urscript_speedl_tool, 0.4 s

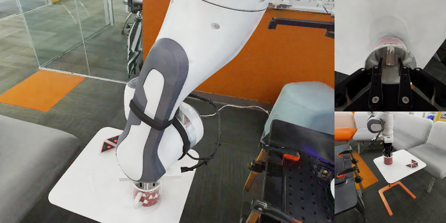R -31 565 384, 1 100 0, 100 -1 8, 34. Camera 632, 3 61 79, 100 -5 0

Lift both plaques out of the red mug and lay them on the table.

speedl(in_tool([0.000, 0.000, -0.001, 0.00, 0.00, 0.00]), a=5)
rq_move(166)
